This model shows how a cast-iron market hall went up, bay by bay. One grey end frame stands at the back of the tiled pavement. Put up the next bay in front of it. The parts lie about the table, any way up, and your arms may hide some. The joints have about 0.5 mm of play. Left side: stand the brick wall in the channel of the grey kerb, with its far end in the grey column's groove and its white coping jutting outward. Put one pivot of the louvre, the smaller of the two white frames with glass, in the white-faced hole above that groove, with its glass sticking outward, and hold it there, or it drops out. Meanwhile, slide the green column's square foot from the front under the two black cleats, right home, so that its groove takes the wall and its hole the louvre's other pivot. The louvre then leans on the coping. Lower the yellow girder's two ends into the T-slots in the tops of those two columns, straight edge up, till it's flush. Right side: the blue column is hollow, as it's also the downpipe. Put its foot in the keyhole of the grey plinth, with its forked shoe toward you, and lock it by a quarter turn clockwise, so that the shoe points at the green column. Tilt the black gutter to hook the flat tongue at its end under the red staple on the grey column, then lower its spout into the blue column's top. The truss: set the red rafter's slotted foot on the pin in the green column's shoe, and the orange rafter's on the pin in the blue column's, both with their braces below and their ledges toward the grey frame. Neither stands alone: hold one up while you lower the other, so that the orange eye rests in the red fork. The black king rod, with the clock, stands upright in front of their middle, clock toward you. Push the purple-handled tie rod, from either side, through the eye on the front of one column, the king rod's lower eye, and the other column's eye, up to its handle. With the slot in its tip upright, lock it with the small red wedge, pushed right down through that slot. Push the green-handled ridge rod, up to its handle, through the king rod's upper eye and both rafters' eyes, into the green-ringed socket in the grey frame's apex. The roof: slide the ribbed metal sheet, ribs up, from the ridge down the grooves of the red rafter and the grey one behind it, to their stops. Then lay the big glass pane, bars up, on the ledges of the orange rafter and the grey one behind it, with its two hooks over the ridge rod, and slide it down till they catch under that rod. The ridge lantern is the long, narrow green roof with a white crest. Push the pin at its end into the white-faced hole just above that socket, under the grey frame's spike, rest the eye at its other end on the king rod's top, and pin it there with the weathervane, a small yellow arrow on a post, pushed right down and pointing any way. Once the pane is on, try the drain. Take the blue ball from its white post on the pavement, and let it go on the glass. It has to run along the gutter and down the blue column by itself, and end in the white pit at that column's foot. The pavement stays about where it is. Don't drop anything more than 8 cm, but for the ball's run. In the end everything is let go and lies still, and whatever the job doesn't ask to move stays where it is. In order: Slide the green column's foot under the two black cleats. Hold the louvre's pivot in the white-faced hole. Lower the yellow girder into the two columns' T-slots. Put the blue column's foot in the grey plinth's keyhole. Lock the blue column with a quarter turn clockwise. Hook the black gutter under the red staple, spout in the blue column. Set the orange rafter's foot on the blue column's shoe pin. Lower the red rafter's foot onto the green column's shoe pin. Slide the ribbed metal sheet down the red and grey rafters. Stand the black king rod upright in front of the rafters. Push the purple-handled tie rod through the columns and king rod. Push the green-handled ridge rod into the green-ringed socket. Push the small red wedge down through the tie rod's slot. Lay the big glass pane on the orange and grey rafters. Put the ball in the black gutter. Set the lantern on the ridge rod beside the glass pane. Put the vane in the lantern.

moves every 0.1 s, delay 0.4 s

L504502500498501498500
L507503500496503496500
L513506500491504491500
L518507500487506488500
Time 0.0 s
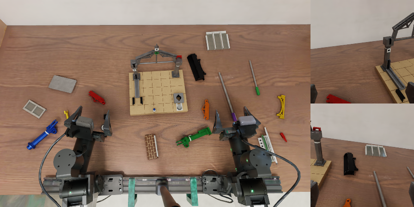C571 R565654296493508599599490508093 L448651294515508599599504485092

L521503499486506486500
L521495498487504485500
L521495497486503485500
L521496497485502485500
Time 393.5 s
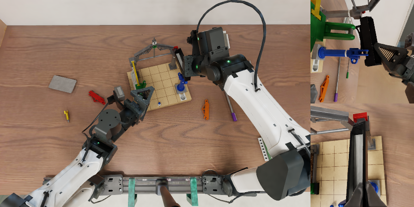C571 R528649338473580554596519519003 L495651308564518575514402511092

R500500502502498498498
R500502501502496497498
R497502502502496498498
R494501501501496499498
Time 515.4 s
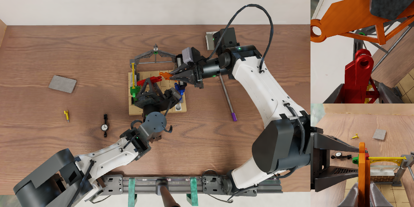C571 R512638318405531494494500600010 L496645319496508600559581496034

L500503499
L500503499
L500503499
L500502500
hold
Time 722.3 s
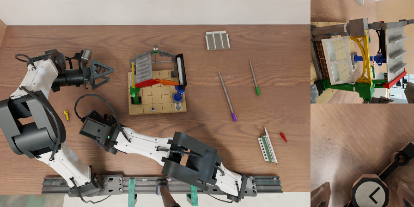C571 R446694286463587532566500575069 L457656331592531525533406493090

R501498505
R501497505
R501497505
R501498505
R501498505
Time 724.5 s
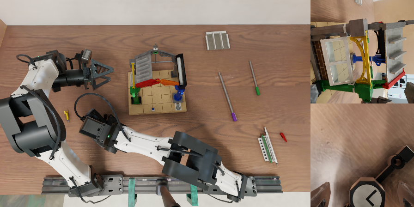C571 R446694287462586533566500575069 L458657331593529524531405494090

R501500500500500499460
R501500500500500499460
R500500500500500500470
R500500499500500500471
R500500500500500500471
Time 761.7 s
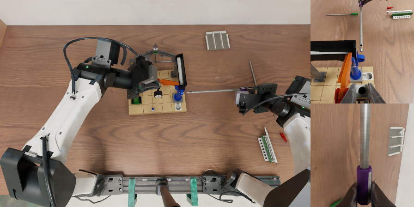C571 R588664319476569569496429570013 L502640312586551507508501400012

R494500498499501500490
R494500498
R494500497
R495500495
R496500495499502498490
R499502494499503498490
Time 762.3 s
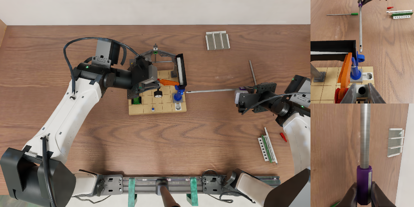C571 R586664320474569568496429570013 L502640312586551507508501400012

R501504494498503498490
R502505494498502498490
R501505494498502498490
R501505494498502498490
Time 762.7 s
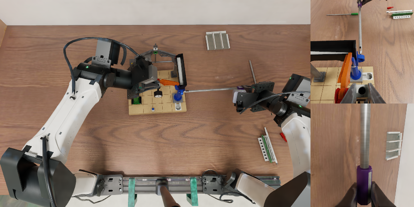C571 R584662320474568568496429570013 L502640312586551507508501400012

R501505494498502498490
R501505494
R501504494
R501504494
R501505494
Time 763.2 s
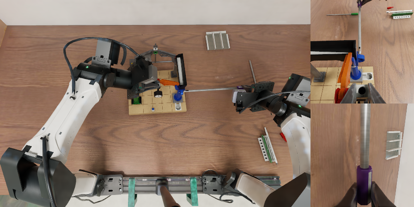C571 R584662320475569568496429570013 L502640312586551507508501400012

R501505494
R501506494
R501506494
R501506494
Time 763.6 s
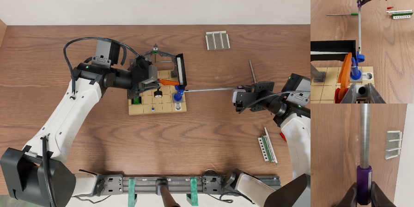C571 R584662320476569569495428570013 L502640312586551507508501400012

R501506494
R501506492
R500507491
R500505495
R500504498
R500504498
R500504498
R500504498
R499504498
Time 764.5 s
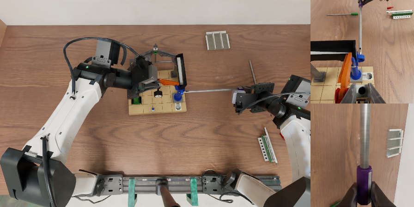C571 R585662319477569569496429570013 L502640312586551507508501400012

R499504498
R500504498
R499504498
R499504498
R499504498
R499504498
R499504498
R499504498
R499504498
R498504498
R498504498499499500490
R497503499499498500490
R497503499
R496502500
R496501501
R496501502
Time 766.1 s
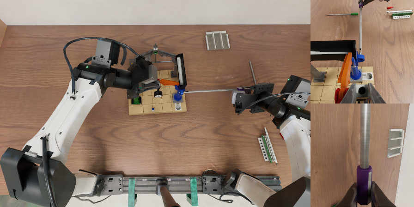C571 R584663319477570568496429571013 L502640312586551507508501400012

R497501502500499499490
R498501503
R498500503
R498500503
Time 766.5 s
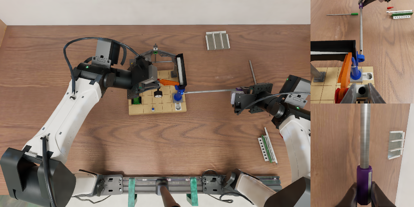C571 R583663319476570568495430571013 L502640312586551507508501400012

R499500503
R500500503
R501500503
R501500503
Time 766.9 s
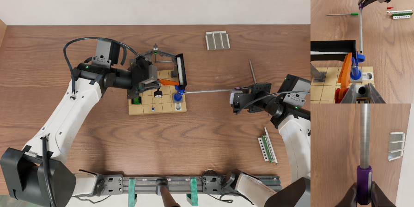C571 R582663319476570567495430571013 L502640312586551507508501400012

R501500502
R502500502
R502499502
R502499502
R502499501
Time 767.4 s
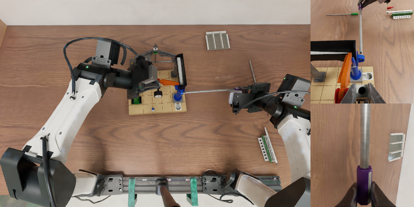C571 R582663319476570567495430571013 L502640312586551507508501400012

R502499502
R502499502
R502499502
R502499501
R502499501
R494499499502500499490
R487499498502501499490
R481500495
R480500493500503500490
R479500494499503501490
R479500494499503501490
R481500495500503501490
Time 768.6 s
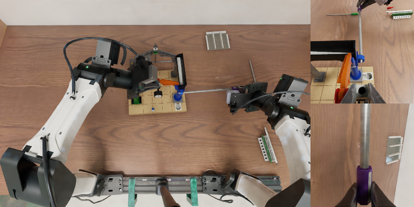C571 R578663320475569568494429570013 L502640312586551507508501400012

R484500495500503500490
R488500496500503500490
R494500497
R495500497
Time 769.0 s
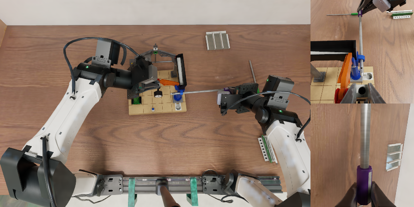C571 R570663319476569568494429570013 L502640312586551507508501400012

R495500497
R494500497
R494500497
R494500497
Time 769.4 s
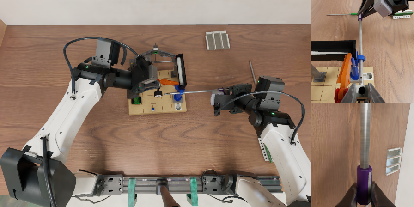C571 R566663318476569568494429570013 L502640312586551507508501400012

R496500497
R500500497
R502500497
R502499497
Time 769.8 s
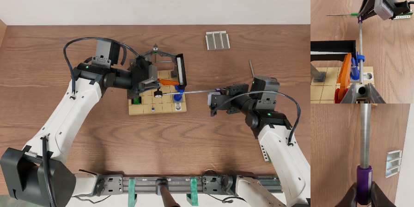C571 R563663318476569568494429570013 L502640312586551507508501400012

R502499497
R502499497
R502499497
R502499498
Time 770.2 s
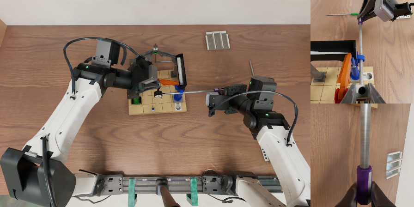C571 R562663318476569568495429570013 L502640312586551507508501400012

R502499498
R502500498
R501500498
R501500498
R501500498
R501500498
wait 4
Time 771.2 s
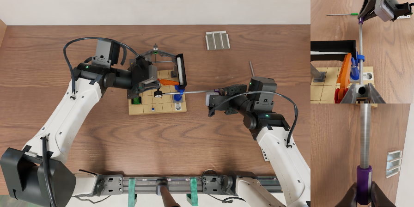C571 R562663318477569568495429570013 L502640312586551507508501400012

hold
hold
hold
R499499501 L500499501
R499499501 L500498502
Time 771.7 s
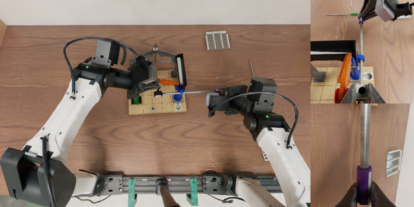C571 R563663317477569569496429570013 L502640312586551507508501400012

R498498502 L500497504501500499490
R497498503501499500490 L500496505
R495498503 L500496505
R493498502 L499496504
R492498502 L499497503
R492499502 L499497503
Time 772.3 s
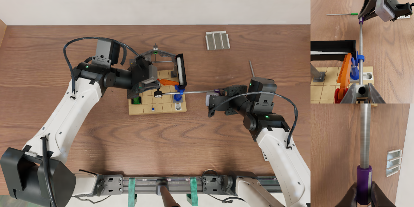C571 R562663317478569569496429570013 L502640312586551507508501400012

R492499502 L500497502
R492498501 L500497502
R494499501 L500497502
R497499501 L500497502
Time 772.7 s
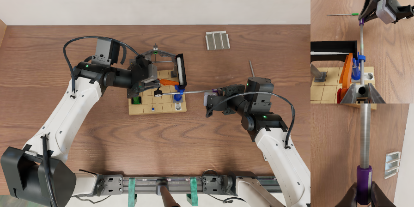C571 R560663318477569569494428570013 L502640313586550507508501400012

R499498501 L500497502
R499498501 L500497502
R499498501 L500497502
R499498501 L500497502
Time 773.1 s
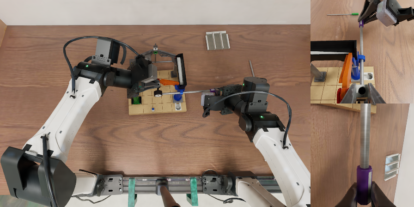C571 R558663318477569569494429570013 L502640313586551507508501400012

R499498501 L500497502
R499498501 L500498501
R499498501 L500497501
R499498501 L500498501
R499498501 L500497501
R499498501 L500498501
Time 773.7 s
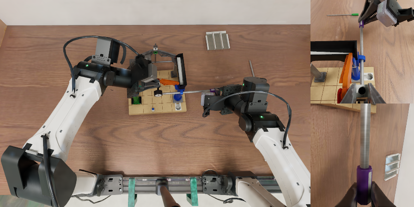C571 R558663318477569569495429570013 L502640313586550507508501400012

R499498501 L500498501
R500499502 L500497501
R500499501 L500498501
R492499500 L500498501
R485500499 L500498501
R480501499500500501490 L500498501
R480501498 L500498501
R480502498 L500498501
R479502498499501501490 L500498501
R485502499 L500498501
R486502499 L500498501
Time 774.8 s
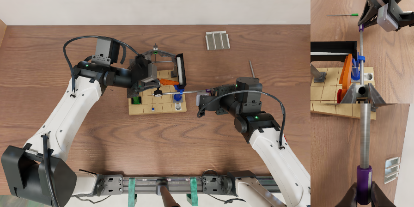C571 R553663317477569569494429570013 L502640313586550507508500400012

R486502500 L500498500
R485501500
R490501500
R491501501
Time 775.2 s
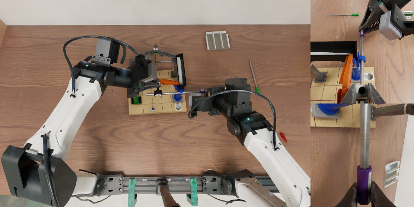C571 R548663317478569569495429570013 L502640313586550507508501400012

R490501501
R489501501
R489500501
R489500501
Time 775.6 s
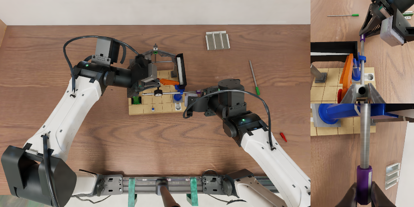C571 R545663316479569569497429570013 L502640313586550507508501400012

R492500502
R494500502
R496500502
R497500502
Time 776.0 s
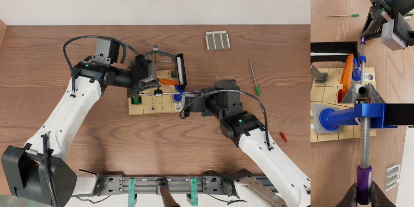C571 R542663316479569569497429570013 L502640313586550507508502400012

R497500502
R497500502
R497500502
R497500502
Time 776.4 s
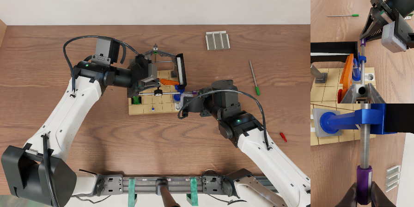C571 R541663316479569569498429570013 L502640313586550507508502400012

R497500502
R498500502
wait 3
R498499501 L500500500499499500490
R497499501501498500490 L499500499
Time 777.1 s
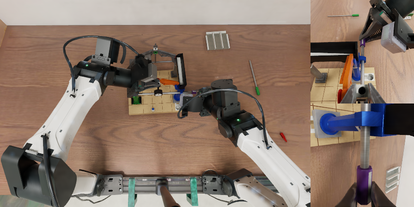C571 R541663316478569569497429570013 L502640313586550507508502400012

R496498501 L499501499498498500490
R496498501501497500490 L499502498497498500490
R495498501502498500490 L499502498497499500490
R494497500 L499502498
R493498499502500500490 L499502498
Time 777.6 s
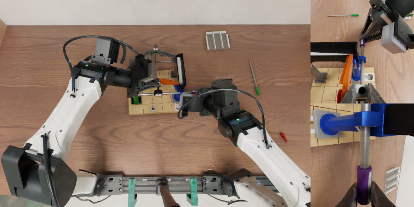C571 R540663316478569569496429570013 L502640313586550507508501400012

R494497499 L499502498
R494497499502502500490 L500501498
R494497499 L501501498
R496497499 L501501498
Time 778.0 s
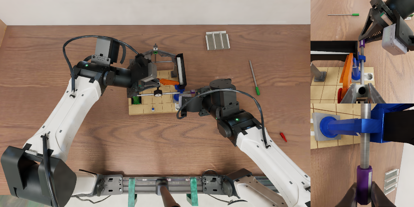C571 R539663316477569569495428570013 L502640313586550508509499400012

R498497500 L501500498
R498497500 L501501498
R498498500 L501501498
R498498500 L501501498
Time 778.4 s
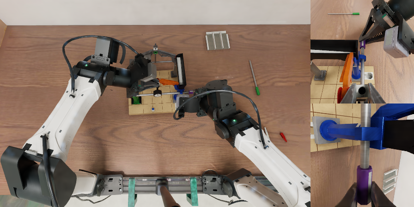C571 R538663316478568570495428569013 L502640313586551508509499400012

R498498500 L501501498
R498498500 L501501498
R498498500 L501501498
R498498500 L501501498
R498498500 L501501498
R498498499 L501501498
R498498499 L501501498
R498498500 L501501498
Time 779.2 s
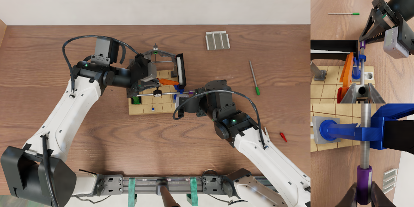C571 R538663316479568570495428569013 L502640313586551508509499400012

R498498500 L501501498
R498498500 L501501498
R495498499 L501501498
R492499499 L500501498
